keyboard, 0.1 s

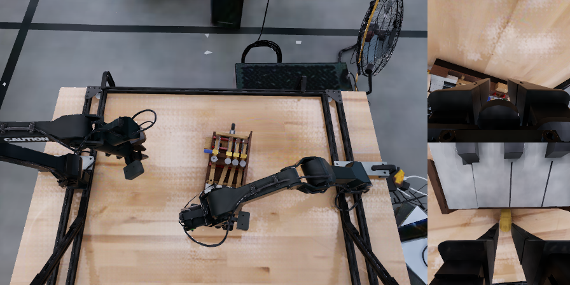R 36 1014 185, 1 100 0, 99 -1 -15, 20. L -196 883 368, 48 86 16, -35 2 94, 21. Camera 1040, 2 91 42, 100 -2 0

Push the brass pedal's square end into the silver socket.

R> z15 L> x1
